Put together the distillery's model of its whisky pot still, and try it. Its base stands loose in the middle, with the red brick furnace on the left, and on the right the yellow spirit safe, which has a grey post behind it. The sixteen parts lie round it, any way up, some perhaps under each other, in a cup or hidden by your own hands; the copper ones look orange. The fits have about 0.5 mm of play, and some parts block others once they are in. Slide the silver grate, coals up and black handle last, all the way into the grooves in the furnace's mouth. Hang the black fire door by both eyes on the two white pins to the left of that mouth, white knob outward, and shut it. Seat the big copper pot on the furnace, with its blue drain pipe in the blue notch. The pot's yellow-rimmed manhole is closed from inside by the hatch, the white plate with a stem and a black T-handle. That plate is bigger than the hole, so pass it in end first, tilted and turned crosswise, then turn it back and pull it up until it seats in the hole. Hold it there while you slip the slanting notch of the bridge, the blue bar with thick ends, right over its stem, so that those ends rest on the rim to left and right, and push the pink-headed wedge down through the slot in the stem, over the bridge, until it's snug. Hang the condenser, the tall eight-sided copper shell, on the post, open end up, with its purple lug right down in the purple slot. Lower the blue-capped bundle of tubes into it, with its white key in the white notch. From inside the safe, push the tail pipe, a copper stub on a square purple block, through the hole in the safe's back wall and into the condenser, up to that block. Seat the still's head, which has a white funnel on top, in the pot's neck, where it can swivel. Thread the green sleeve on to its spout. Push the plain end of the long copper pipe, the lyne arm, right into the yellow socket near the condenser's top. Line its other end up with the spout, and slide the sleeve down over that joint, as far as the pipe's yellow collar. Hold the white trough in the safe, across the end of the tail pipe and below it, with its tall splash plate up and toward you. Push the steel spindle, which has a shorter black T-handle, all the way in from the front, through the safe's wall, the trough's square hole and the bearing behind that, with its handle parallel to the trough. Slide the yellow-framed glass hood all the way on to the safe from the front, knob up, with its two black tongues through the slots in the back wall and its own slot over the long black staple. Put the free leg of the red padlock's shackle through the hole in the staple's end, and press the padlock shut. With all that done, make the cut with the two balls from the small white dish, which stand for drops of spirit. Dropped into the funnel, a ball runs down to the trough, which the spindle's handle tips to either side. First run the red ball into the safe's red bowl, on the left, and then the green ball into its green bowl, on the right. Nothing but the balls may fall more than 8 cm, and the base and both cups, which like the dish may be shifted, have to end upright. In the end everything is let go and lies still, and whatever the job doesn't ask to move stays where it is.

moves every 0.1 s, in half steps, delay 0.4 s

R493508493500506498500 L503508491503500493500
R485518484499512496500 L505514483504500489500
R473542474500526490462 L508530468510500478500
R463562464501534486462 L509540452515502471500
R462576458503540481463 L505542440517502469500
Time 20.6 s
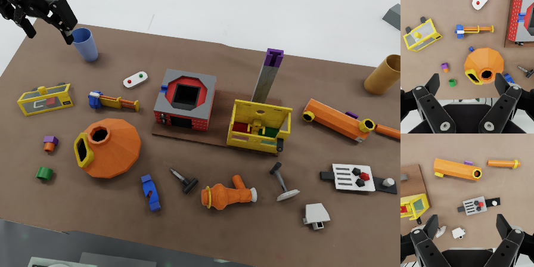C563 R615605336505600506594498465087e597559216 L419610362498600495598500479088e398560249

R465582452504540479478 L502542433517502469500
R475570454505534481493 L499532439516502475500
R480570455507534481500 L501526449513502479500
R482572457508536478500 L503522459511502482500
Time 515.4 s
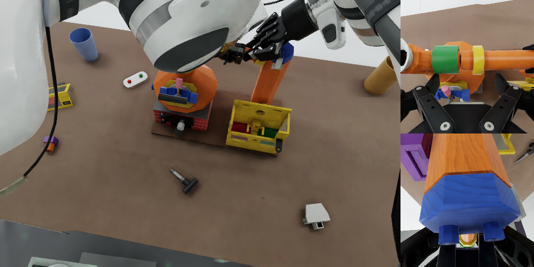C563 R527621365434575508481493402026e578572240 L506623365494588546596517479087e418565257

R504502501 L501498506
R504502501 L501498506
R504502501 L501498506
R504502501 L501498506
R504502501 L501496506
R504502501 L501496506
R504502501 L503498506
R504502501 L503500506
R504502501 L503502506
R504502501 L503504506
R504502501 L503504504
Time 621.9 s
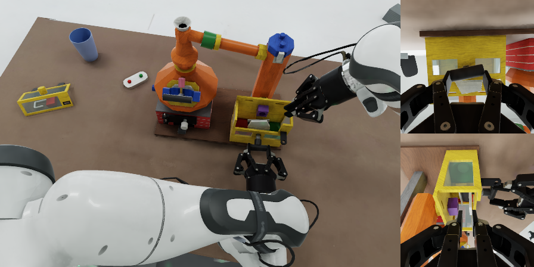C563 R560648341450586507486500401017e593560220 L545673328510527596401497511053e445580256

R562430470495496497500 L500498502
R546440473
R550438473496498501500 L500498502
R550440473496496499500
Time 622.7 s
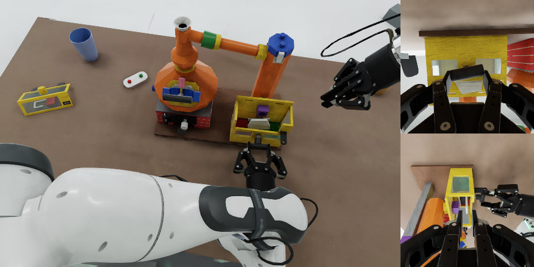C563 R577632338456590504487498401017e598559217 L545673329511527596401498512053e445580257

R531474480
R527476479496496501500 L501498504
R523478480
R521482480 L501498504
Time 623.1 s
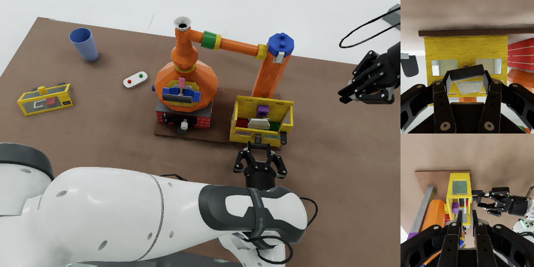C563 R584625337458591502488497401017e599559216 L545673329511527596401498512053e445580257

R521486484 L501498504
R519490484498496500500 L501498504
R519490484 L501498504
R514492485498494502500 L501500504
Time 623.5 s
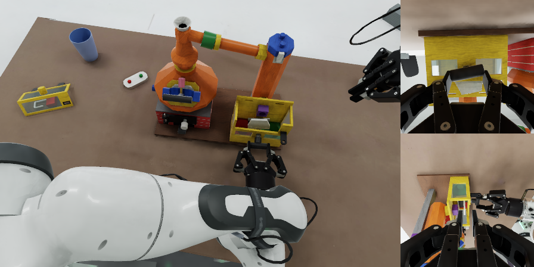C563 R588623336459591501487496401017e599559216 L545673330511527596401498512053e445580257

R508494486498494502500 L501500504
R506496489498494502500 L501500506
R504496489498494502500 L501500504
R504496489498494502500
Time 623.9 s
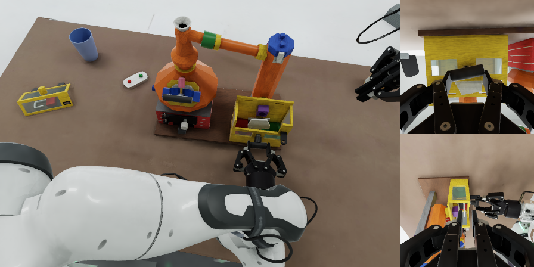C563 R591621335460592501487495401017e600559216 L545673330511527596401498512053e445580257

R504498489500494502500
R503498493500494502500
R501500494
R499498496
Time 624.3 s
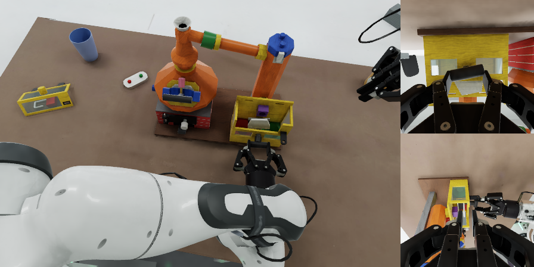C563 R591621335460592501487495401017e600559216 L545673330511527596401498512053e445580257

hold
hold
hold
hold
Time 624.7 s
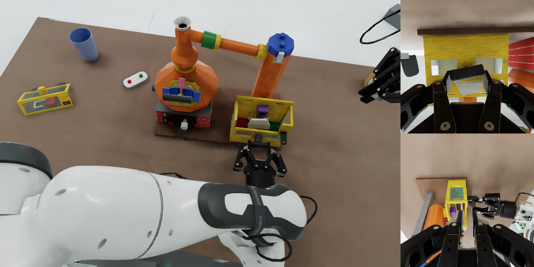C563 R592621334459591500489494401017e600559216 L545673330511527596401498512053e445580257

L501500504
L501500508
L502500510
L503500514
L501500516
L501500518
L501500518501500494490
L501500518500500488490
L501500518498500478490
L501500516497500472490
L498500513496500468490
L497500505496500466490
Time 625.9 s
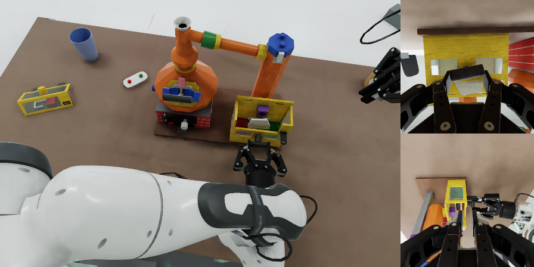C563 R592621333459591499490495401017e600559216 L545673331511527596401498512053e445580257

L496500503496502466490
L496498503496504468490
L496498503495504472490
L496500503495504474490
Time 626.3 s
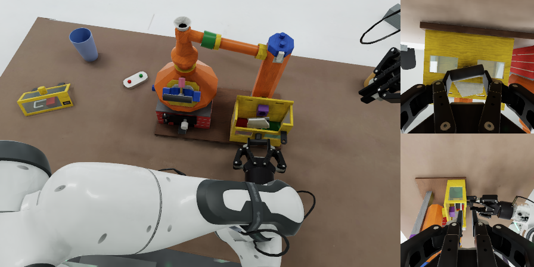C563 R592621333459591499490495401017e600559216 L545673333514526596401512511053e444580258

L496500503494502481490
L496500503496502487490
L496502503496502491490
L496502501496502491490
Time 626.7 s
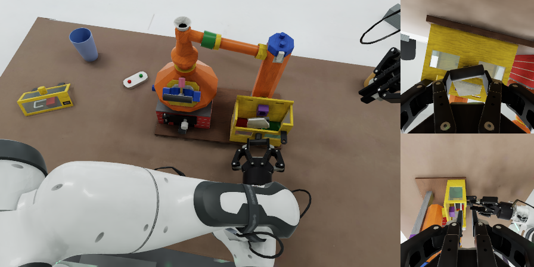C563 R592621333459591499490495401017e600559216 L545673333517525595404525511053e444579258

L496502501497502492490
L496502501497502492490
L496502501497502492490
L496502501497502492490
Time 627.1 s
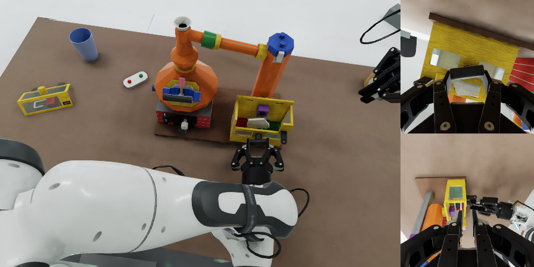C563 R592621333459591500490495401017e600559216 L545673333518524595405529511053e443579258

L496502501497502492520
L496502501497502492520
L496502501497502494520
L498502500497502494513
L501500492
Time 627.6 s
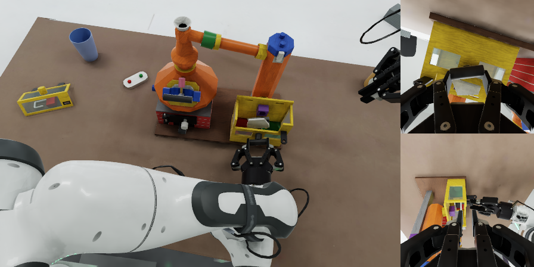C563 R592621334459591500490495401017e600559216 L545673333518524595405529511053e443579258

L501498486
L501496484
L501494486
L500494490
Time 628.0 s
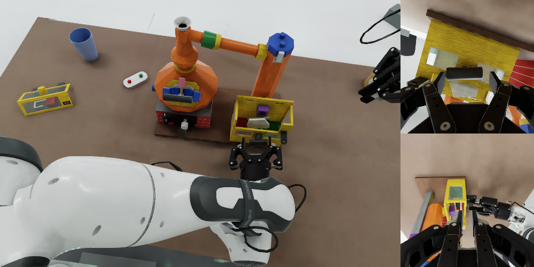C563 R592621334459591500490495401017e600559216 L544673335519525595406532510072e443579259

L499494494
L498496498
hold
hold
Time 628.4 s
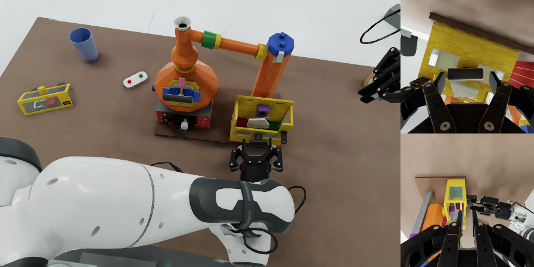C563 R592621334459591500490495401017e600559216 L545673333520526595406532511072e442578259

hold
hold
hold
L496498491
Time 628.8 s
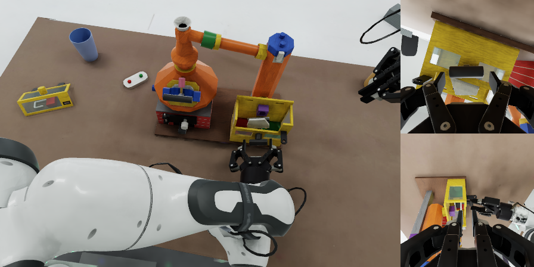C563 R592621334459591500490495401017e600559216 L545673333520525595406532512072e442578258

L496496480
L489488463497498496500
L484480448495498493500
L469462443487494484500
L459446442482490477500
L445426455476486470500
L439414468471484465500
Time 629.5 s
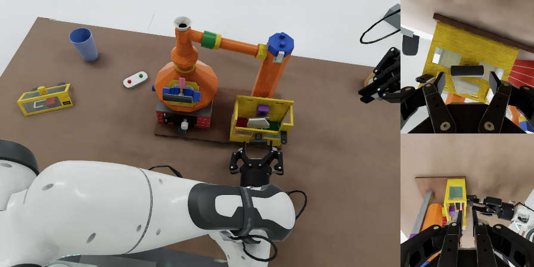C563 R592621334459591500490495401017e600559216 L545672330521525595406533512072e441577257

L433406488469482461476
L427402503466482457476
L419408515466480457477
L414414522466480457492
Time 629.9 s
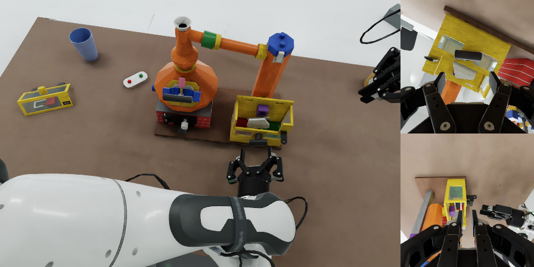C563 R592621334459591500490495401017e600559216 L541665323520529594411545505072e434571252

L413430524469480461500
L413442524471480463500
L428462517476484470500
L428470517476484470500
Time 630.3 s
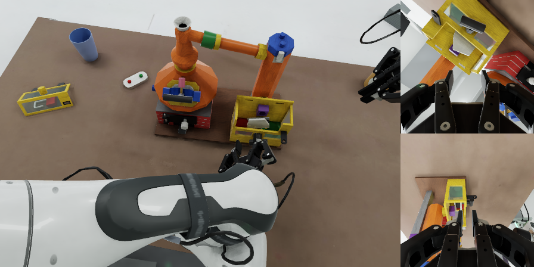C563 R592621334459591500490495401017e600559216 L531650323518539590422562489048e420563244

L424476520476484470500
L434478518477484474500
L427476521477484472500
L423476522476482470500
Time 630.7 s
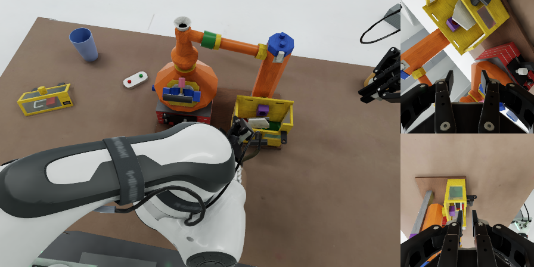C563 R592621334459591500490495401017e600559216 L519640328516547587436572473048e407560238

L432478518481484473500
L427478521481482473500
L423478522479482471500
L432482518481484473500e461504462
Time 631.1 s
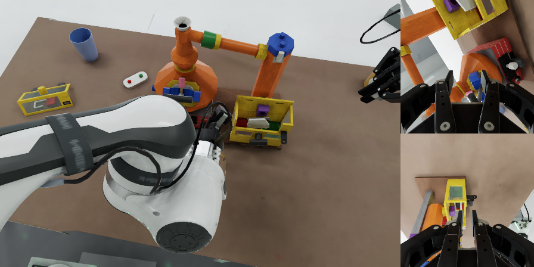C563 R592621334459591500490495401017e600559216 L508638332515554583449576460048e400559233

L427480521481482473500e460506460
L421480525479482475500
L431480523482484479500
L427480525482484477500
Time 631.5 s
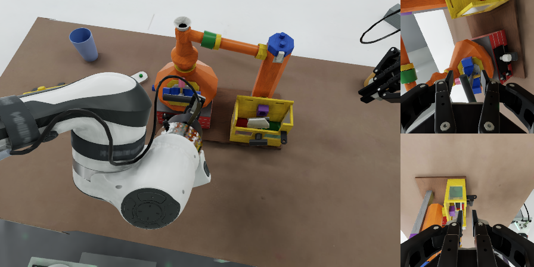C563 R592621334459591500490495401017e600559216 L497636336514560579464577447048e393559229

L423482526481482475500
L433484522484484479500
L429482525484482477500
L425482526484480477500
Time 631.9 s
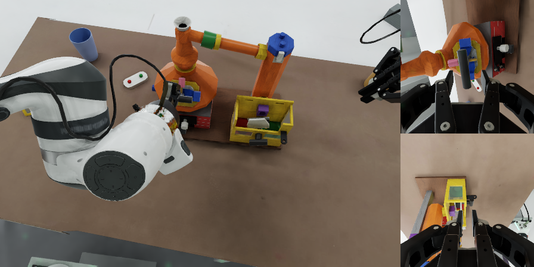C563 R592621334459591500490495401017e600559216 L485635340512566574481575436048e388560225

L435482524486484478500
L429484525484482479500
L425484526484480477500
L433484524484482481500
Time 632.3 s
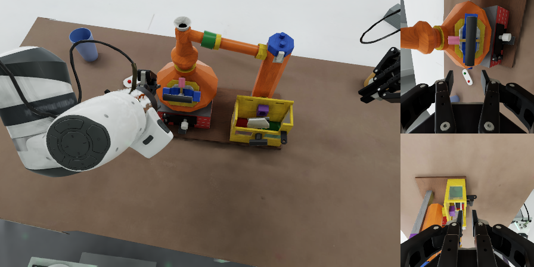C563 R592621334459591500490495401017e600559216 L473634344511572569498570428048e383561223

L427484525484480481500
L423484526482476481500
L431484523485480482500
L428482527485478482500
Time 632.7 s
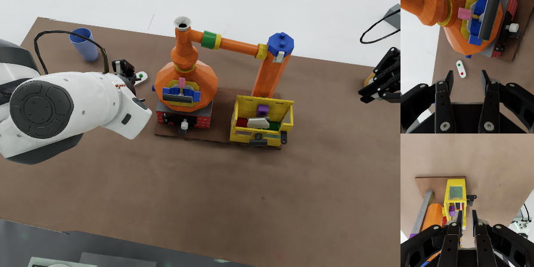C563 R592621334459591500490495401017e600559216 L462634348511576564515562423048e378561222

L422480530485476482500
L430478531485478486500
L427476534485476484500
L423478536485474484500
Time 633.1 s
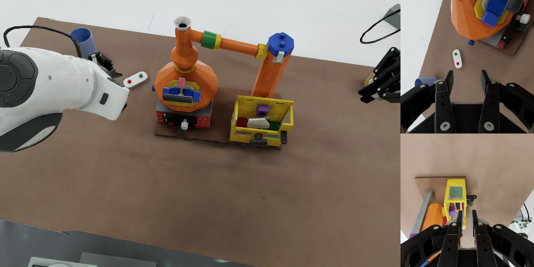C563 R592621334459591500490495401017e600559216 L451635352510581558531553421048e375562222

L431478535487478486500
L426480538485476486500
L422480541485472484500
L430480539485476486500
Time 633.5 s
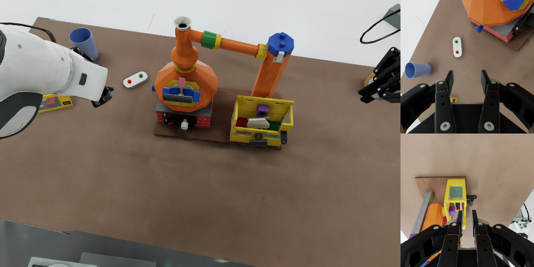C563 R592621334459591500490495401017e600559216 L440636355509585552546543422048e373563222

L427484546486474488500
L423488548486470488500
L434490551486474490500
L429492556486470490500
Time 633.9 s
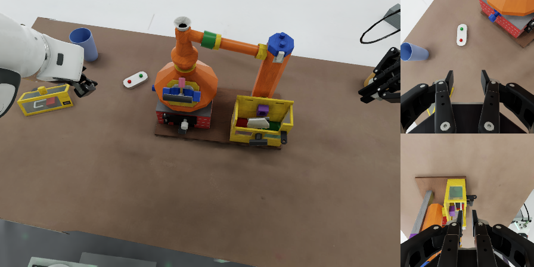C563 R592621333459591500490495401017e600559216 L428636358508588546561532427048e372563222

L425494558484466491500
L433494555486470492500
L427496558486468492500
L423498559484464493500
